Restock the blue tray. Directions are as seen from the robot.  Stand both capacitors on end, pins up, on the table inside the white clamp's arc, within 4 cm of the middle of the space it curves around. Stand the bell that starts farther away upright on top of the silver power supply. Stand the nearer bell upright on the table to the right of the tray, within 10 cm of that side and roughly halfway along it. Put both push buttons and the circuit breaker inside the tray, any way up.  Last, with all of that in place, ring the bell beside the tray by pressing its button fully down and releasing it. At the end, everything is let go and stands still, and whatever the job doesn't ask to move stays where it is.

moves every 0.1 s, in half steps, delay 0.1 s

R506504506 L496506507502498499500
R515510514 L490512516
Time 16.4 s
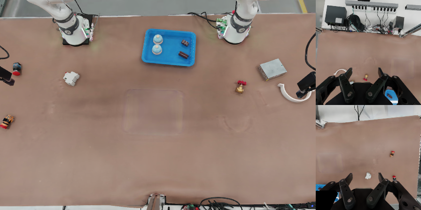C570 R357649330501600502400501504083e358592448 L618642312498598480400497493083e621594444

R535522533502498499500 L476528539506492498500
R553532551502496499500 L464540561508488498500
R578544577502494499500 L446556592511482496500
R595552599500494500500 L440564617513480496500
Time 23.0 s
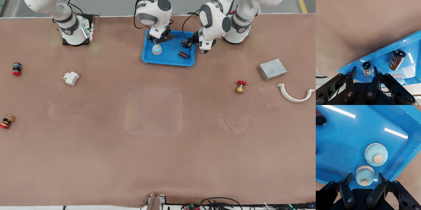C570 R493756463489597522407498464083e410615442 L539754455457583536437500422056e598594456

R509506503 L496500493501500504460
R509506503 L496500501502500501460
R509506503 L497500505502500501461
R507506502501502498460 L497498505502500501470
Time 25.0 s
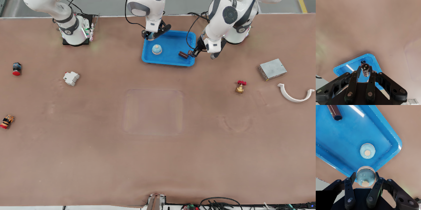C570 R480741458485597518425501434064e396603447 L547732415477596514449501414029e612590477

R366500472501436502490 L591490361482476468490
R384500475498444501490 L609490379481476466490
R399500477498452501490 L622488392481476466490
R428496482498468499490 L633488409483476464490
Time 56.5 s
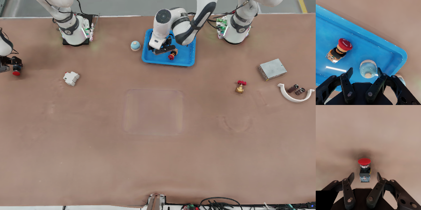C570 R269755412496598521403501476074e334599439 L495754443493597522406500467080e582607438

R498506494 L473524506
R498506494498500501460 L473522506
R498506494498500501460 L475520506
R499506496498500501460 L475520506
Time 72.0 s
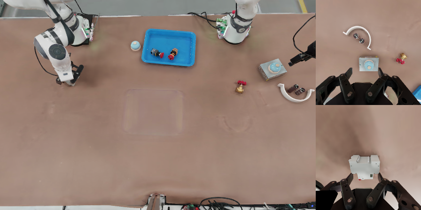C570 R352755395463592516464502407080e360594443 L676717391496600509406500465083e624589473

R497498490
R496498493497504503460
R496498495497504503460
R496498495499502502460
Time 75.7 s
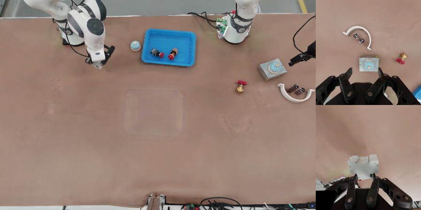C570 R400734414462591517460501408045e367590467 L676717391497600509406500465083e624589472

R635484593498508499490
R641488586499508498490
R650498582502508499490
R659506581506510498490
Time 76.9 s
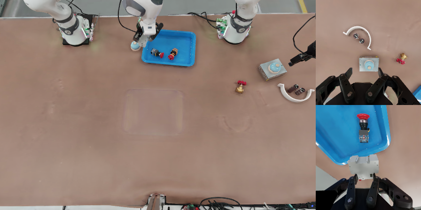C570 R465735452465592517454499411045e393600451 L676717391497600509406500465083e624589472

R633524553502508501490
R615522542502506501490
R578514522
R549506508
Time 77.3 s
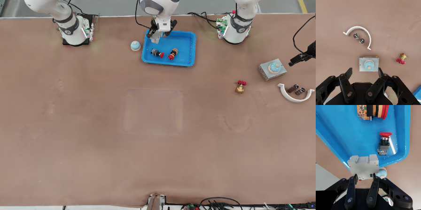C570 R483739461465592519452500412045e406610445 L676717391497600509406500465083e624589472

R526498496
R515494493
R510490493
R510492497
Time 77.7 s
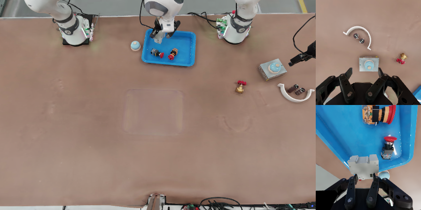C570 R486740462464591520452500412045e409613444 L676717391497600509406500465083e624589472

R508492498
R506496500
R503498503
R501500504
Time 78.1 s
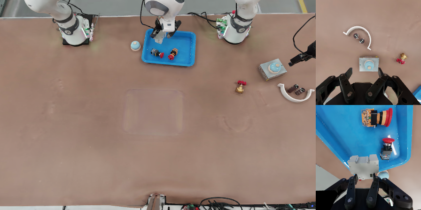C570 R487739461465591519451500413045e409613444 L676717391497600509406500465083e624589472

R499500504
hold
hold
hold
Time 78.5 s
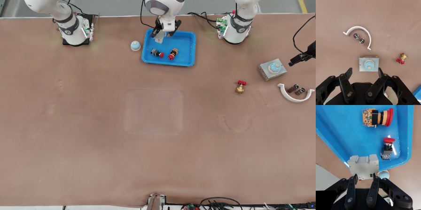C570 R488739462464591519451500413045e409614444 L676717391497600509406500465083e624589472

hold
hold
hold
hold
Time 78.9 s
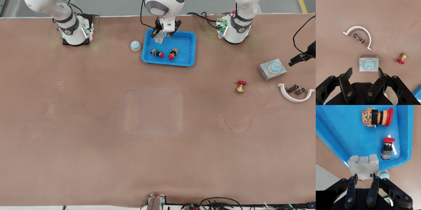C570 R487739461464591520451500413045e409614444 L676717391497600509406500465083e624589472

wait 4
R502508499
R504516499
R506534498
R510548499
R514560498
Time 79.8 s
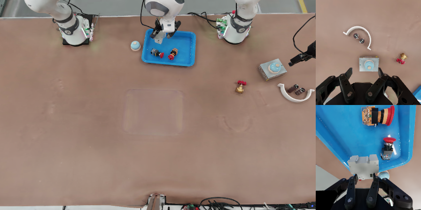C570 R487741461464591520452500412045e410615443 L676717391497600509406500465083e624589472

R516568497
R516562497
R514552498
R514536498
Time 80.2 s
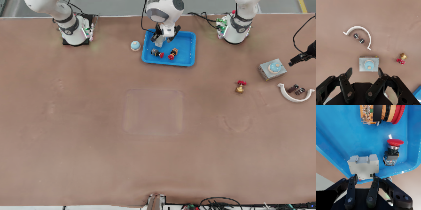C570 R487749461464591521452501412045e413619441 L676717391497600509406500465083e624589472

R514526498
R511514496497502497521
R511508496495502497521
R509506495495502497521
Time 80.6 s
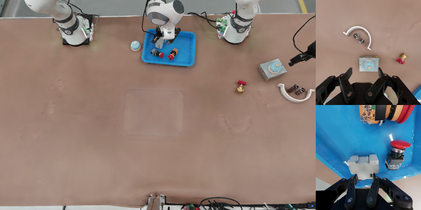C570 R488753462464591521451501413047e415621440 L676717391497600509406500465083e624589472

R509506495495500497516
R503500497
R499492496
R494470495
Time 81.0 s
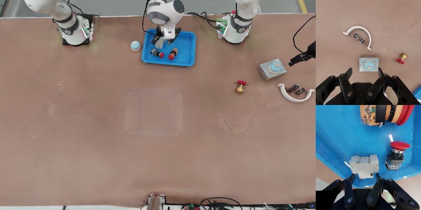C570 R489753462464591521451501413066e415621440 L676717391497600509406500465083e624589472

R490448495
R468428491493500492489
R445414490492502488489
R405420485487502477470
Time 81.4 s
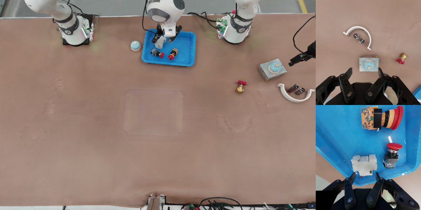C570 R489747460466592518452500413061e412617442 L676717391497600509406500465083e624589472

R373434476484502467480
R343460466478500461460
R322480458474500458474
R328494457473500460465
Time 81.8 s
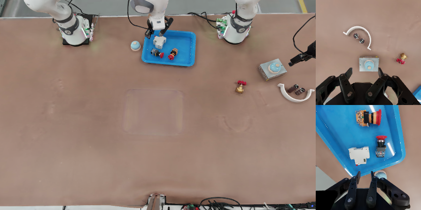C570 R479739458482598512451502413028e396602450 L676717391497600509406500465083e624589472

R342500456474502464479
R389496465480502475486
R431492473485502486500
R469488480491500492500
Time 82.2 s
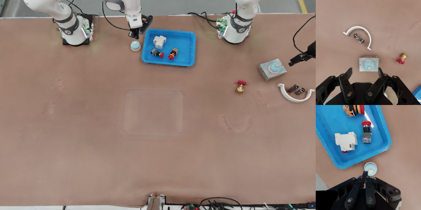C570 R459741454497600502451501413000e379592466 L676717391497600509406500465083e624589472

R490490486498500494500
R497492490
R495494491
R493496490
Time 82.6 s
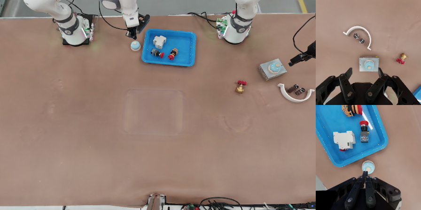C570 R457740454499600501451500413000e376591469 L676717391497600509406500465083e624589472

R491496492
R492496494
R495496497
hold
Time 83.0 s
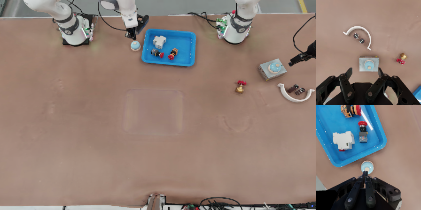C570 R456739452500600501451501413000e375591470 L676717391497600509406500465083e624589472

hold
hold
R501502504
R501502504
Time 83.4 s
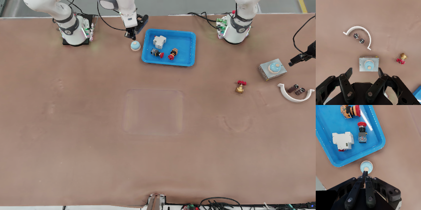C570 R456739452500600500451500413000e375591471 L676717391497600509406500465083e624589472

R501502504
R501502504
R501502504
R501502504
R501502504
R501502504
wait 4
R502508499
R504514499
R505518496
R507518496
R508520491
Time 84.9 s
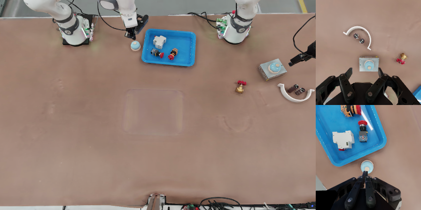C570 R456740453500600501452501413000e375591470 L676717391497600509406500465083e624589472

R509522489
R510522484
R510520484
R510520484
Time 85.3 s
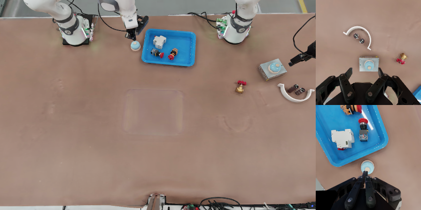C570 R456742453500600501452501412000e377592468 L676717391497600509406500465083e624589472

R512522486
R512520486
R513522488
R511524488
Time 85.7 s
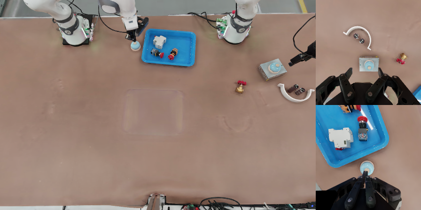C570 R456745453500600501452500412000e379592465 L676717391497600509406500465083e624589472

R511522488
R511524488
R511524488
R512522490
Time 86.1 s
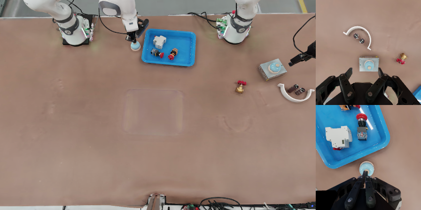C570 R456747452500600500452500412000e381593462 L676717391497600509406500465083e624589472

R500500500500500500500
hold
hold
hold
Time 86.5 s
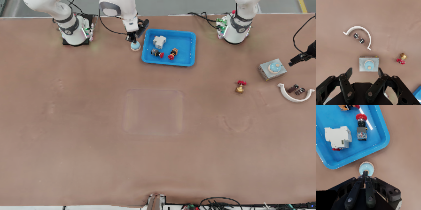C570 R456747452500600500452500412000e382593462 L676717391497600509406500465083e624589472

R500482500
R500464500
R499430496498498501540
R497400490494498502540
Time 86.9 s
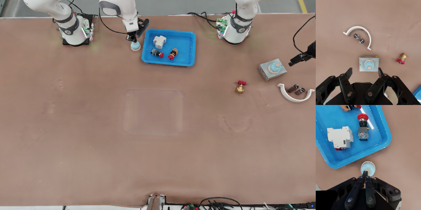C570 R456746454500600503451503413000e380593464 L676717391497600509406500465083e624589472

R495376485492498500540
R495362485489500499540
R494380487489500499540
R493402490491500499540
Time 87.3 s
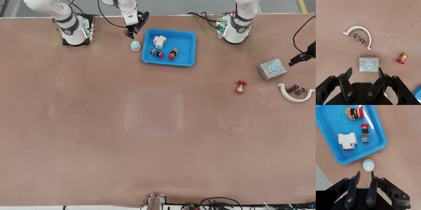C570 R457732454499600503452502412042e370591476 L676717391497600509406500465083e624589472

R493438490496500499535
R495466489498500501523
R496484489500500500511
R497492490
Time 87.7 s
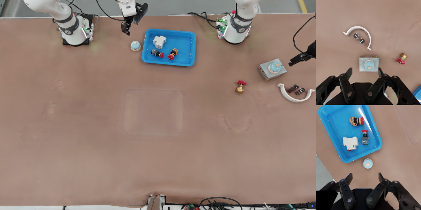C570 R456723453500600499452500412083e362591485 L676717391497600509406500465083e624589472

R498492492
R498492492
R498494494
R499494498
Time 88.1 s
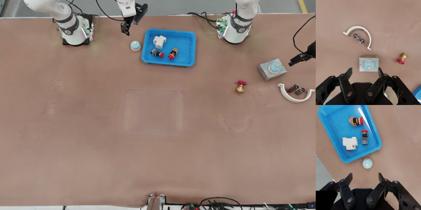C570 R456722452500600500452500412083e362591485 L676717391497600509406500465083e624589472

R500494500
R502494499
R502496499
R501496498
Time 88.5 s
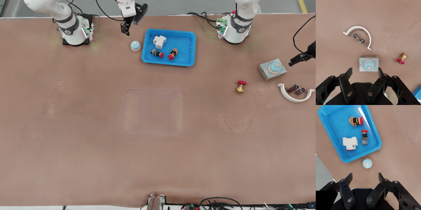C570 R456722453500600500452500412083e362590484 L676717391497600509406500465083e624589472

hold
hold
hold
hold
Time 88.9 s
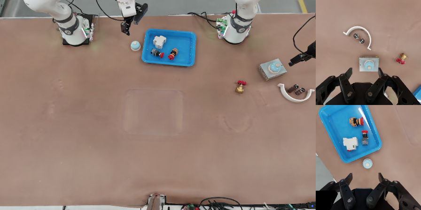C570 R456722453500600500452500412083e362591484 L676717391497600509406500465083e624589472

hold
hold
hold
hold
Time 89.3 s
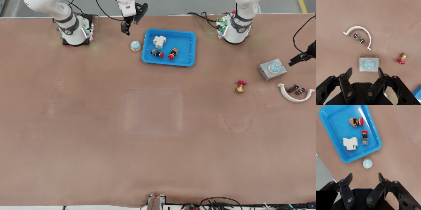C570 R456721452500600500452500412083e361591485 L676717391497600509406500465083e624589472

hold
hold
hold
hold
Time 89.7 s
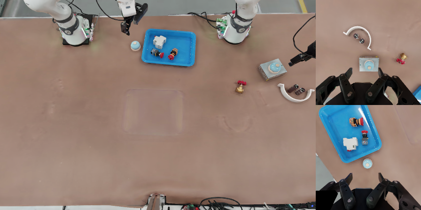C570 R456721452500600500452500412083e361591485 L676717391497600509406500465083e624589472

done
